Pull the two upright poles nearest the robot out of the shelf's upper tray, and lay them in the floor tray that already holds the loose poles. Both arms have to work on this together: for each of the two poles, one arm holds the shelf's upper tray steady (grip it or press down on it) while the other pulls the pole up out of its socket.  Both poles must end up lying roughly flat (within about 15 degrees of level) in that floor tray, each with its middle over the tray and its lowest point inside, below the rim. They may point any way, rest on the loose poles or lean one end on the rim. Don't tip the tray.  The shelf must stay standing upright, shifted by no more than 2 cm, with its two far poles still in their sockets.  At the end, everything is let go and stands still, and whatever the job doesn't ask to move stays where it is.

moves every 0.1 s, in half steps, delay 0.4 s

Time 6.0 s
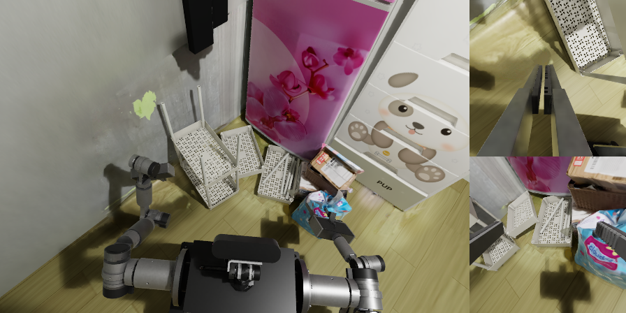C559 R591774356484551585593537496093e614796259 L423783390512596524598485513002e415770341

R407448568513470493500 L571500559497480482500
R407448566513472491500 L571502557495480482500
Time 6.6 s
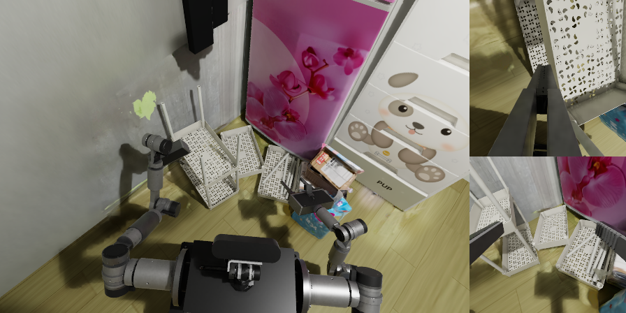C559 R563758380462540583592525530093e607791295 L445778409526594523587467536000e427759348

R402444550515472493500 L551548540498492494500
R401446546513472491500 L541556531
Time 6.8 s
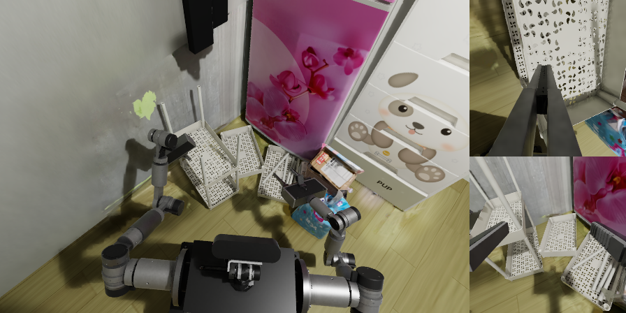C559 R553752387455537581589519541076e604787304 L453778415530592524581462544000e431756349

R409452541511474491500 L528556520
R418454535509476493500 L519552511
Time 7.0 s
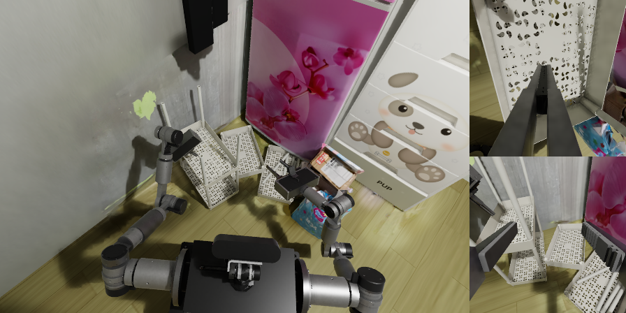C559 R543746393447535578585514551064e601783312 L460781421533591524576459550000e434754349

R436464523506486496500 L513542507
R449474516502494498500 L508534503
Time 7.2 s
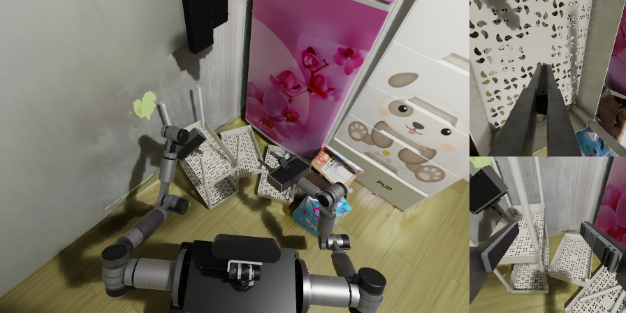C559 R533740399441532574579507561062e598778318 L465785426534590525575457551000e435754349

R472486506e470488504 L504520502
R492498501e482502495 L502508498
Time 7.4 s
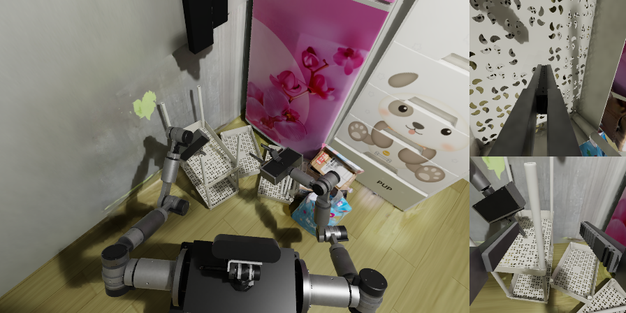C559 R523735403435531569573502568061e595772324 L468790428534591525575457551000e436755349

R496502498 L500504498
R496502498 L500506498
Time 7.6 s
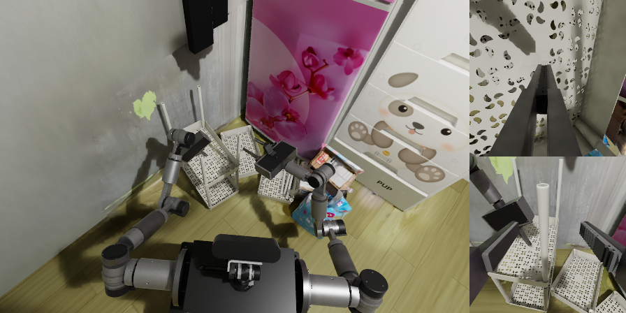C559 R517731406433531567571500571061e592768328 L469794428534590525575457551000e436756348

R496504498 L500504500
R496504498 L500504500
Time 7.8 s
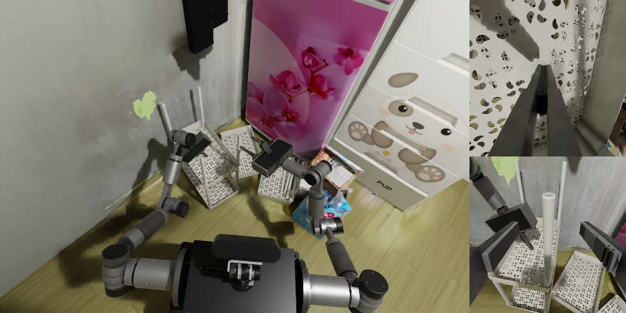C559 R515729406432531567570499571061e590766329 L469796429534591525575458551000e436756348

hold
hold
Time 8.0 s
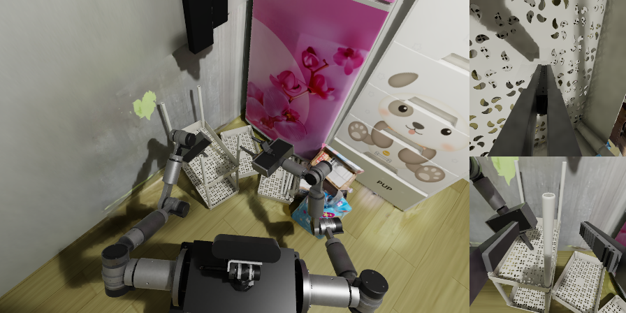C559 R515729406432531567570499572061e589767328 L469796429534591525575458551000e436756348

hold
L500502500
L500504500
L500506500
L500506500
L500504500
L500504500
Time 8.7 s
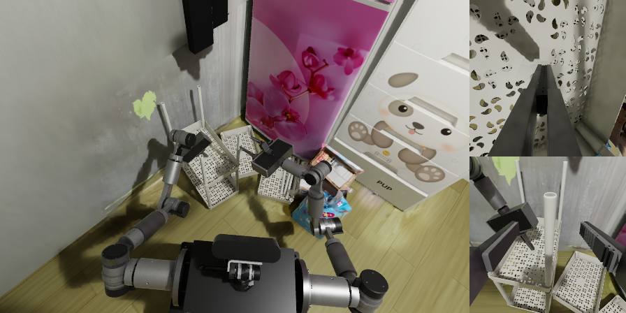C559 R515730406432531566570499572061e589767328 L469796429535591525574457551000e436756347

L500506500
L500506500
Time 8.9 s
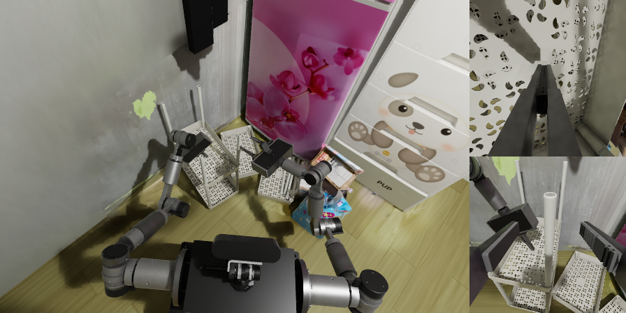C559 R515730406432531566570499572061e589767328 L469796429535590525574457551000e436757347

L500504500
L500504500
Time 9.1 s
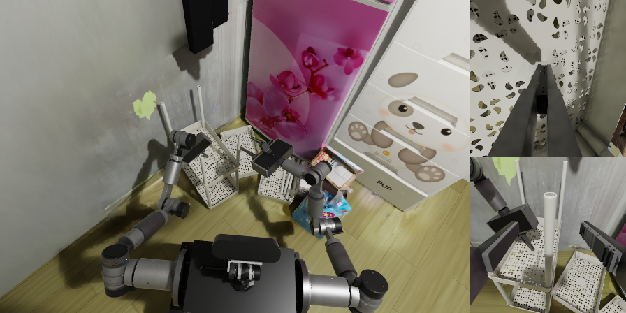C559 R515730406432531566570499572061e589767328 L469797429535590525574457552000e436757347

L500506500
L500506498
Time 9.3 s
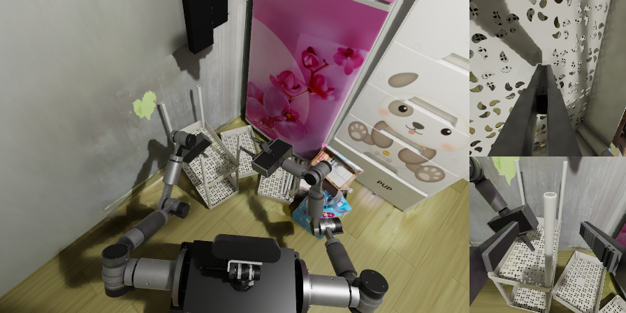C559 R515730406432531566570499572061e589767328 L470797429535590525574457552000e436757347

L500504500
L500506500
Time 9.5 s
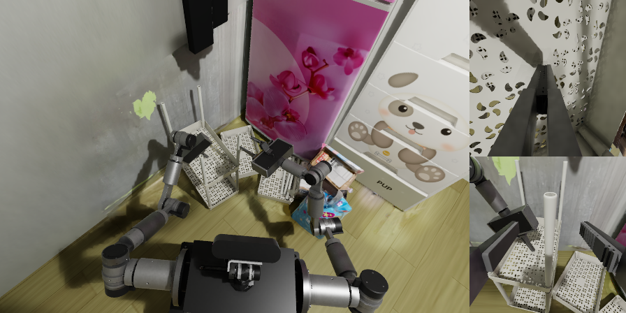C559 R515730406432531566570499572061e589767328 L470798429535590525574457552000e436757347

L500504500
L500504500
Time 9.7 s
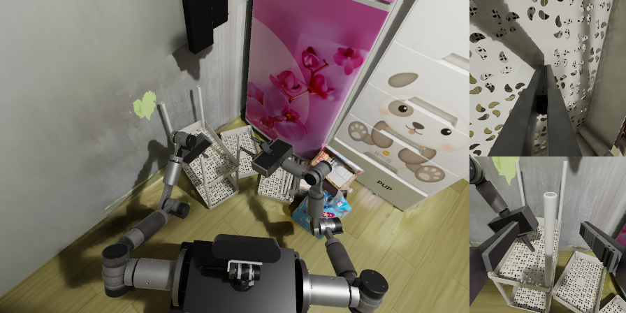C559 R515730406432531566570499572061e589767328 L470799428535590525574457552000e436758347

L500506500
L500506500
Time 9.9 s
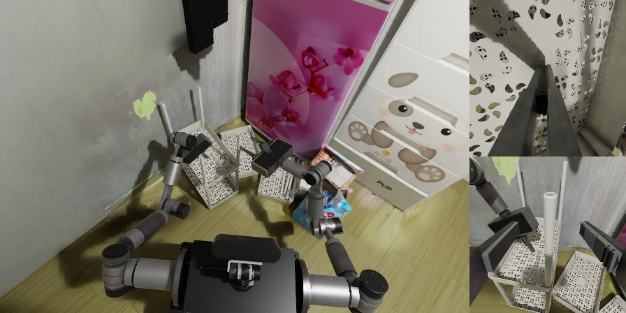C559 R515730406432531566570499572061e589767328 L470799428535590525574457552000e436758347

L500504500
L500504500
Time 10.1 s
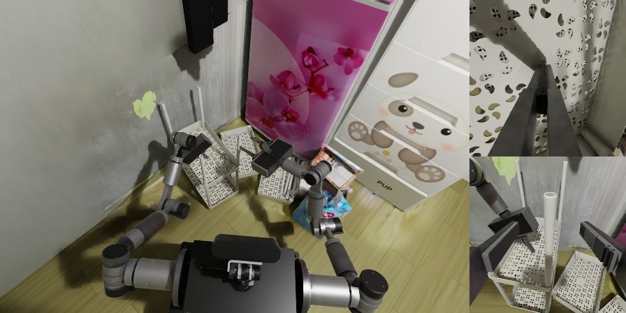C559 R515730406432531566570499572061e589767328 L470799428535590525574457551000e436758347

L500506500
L500500500
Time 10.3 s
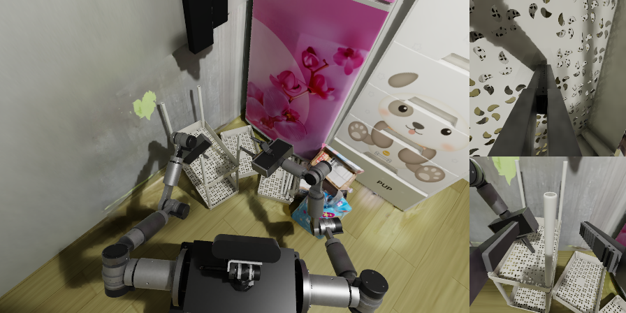C559 R515730406432531566570499572061e589767328 L470800428535590525574457551000e436758346

L500500500
hold
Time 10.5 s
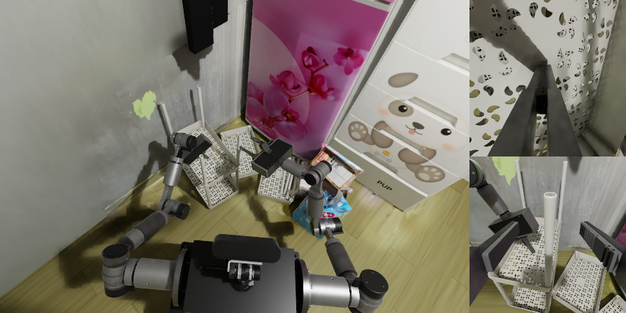C559 R515730406432531566570499572061e589767328 L470800428535590525574457551000e436758346

hold
R487506513500500502483 L500504498
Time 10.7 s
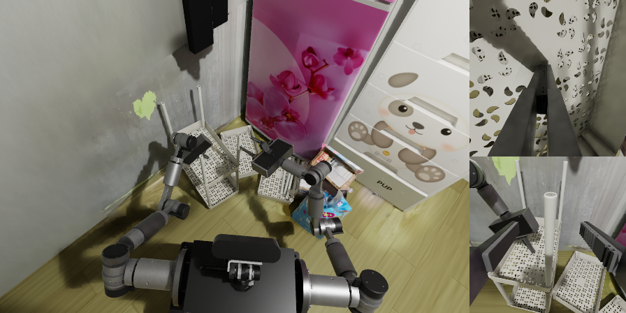C559 R515730406432531566570499572061e589767328 L470800429535590525574457551000e436759346

R472512526502500502483 L500506496
R468514531500500500492 L498504498
R468514533 L498504498
R476510522500500500482e467498495
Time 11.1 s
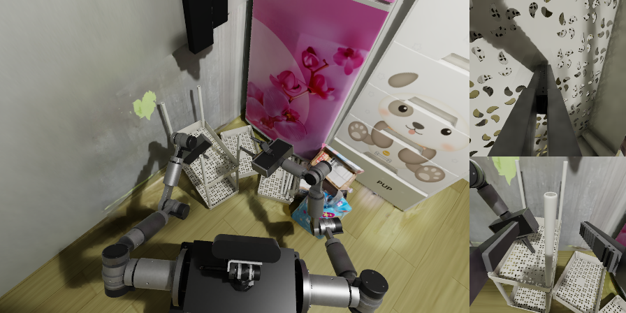C559 R514730407432531566570500572057e589767328 L470800429535590525574457551000e436759346

R483506515502500500483e469500490
R489502507500498502464
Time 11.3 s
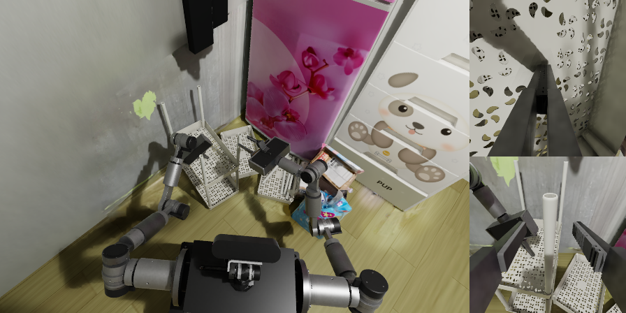C559 R511732410432530566570500572047e587767328 L470800429535590525574457551000e436759346

R496500500500500500469
R500500500500500500480
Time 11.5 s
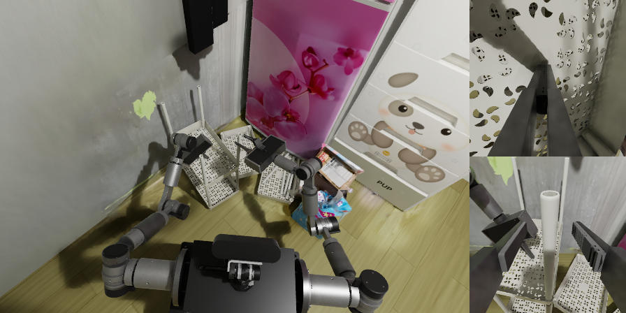C559 R508733413432531566570500572041e585766328 L470800429535590526574457551000e436759346

R500500500500500500486
R500500500500500500487
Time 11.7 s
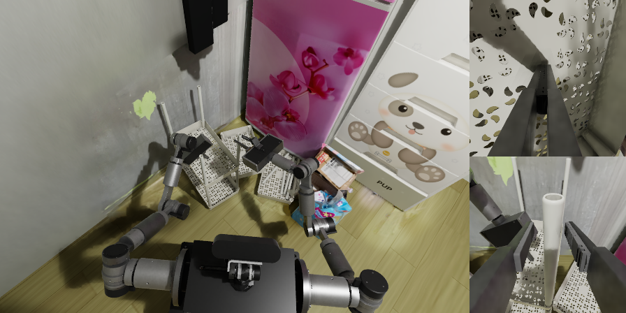C559 R506733414432530566570499572026e582766327 L470800429535590526574456551000e436759346

R500500500500500500487
hold
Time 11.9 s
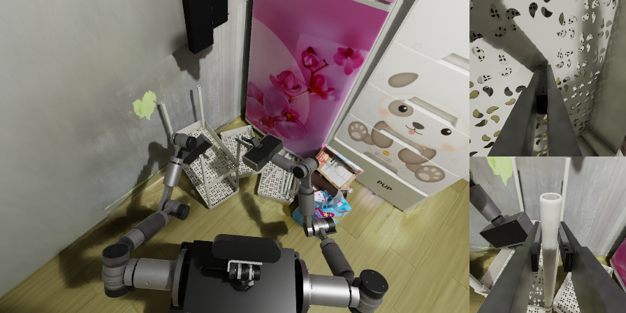C559 R506733415432530566570500572015e582766327 L470800429535590526574456551000e436759346

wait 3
R500488500
R500476500
R500468500
R500464500
R510456497e481476510
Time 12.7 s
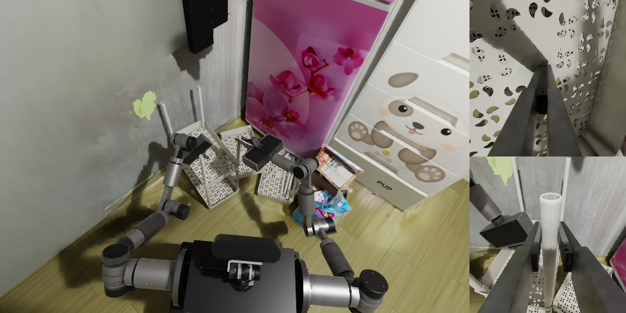C559 R506733415432530566570500572015e582766327 L470800429535590526574456551000e436759346

R520452494e481474512
R555482488
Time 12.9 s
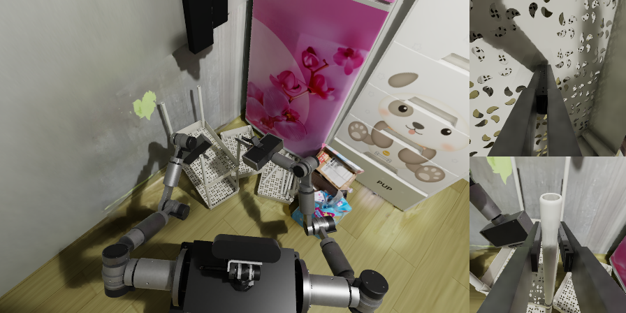C559 R506732415432532566570500572015e582764328 L470800429535590526574456551000e436759346

R591512481
R599538480503490486490
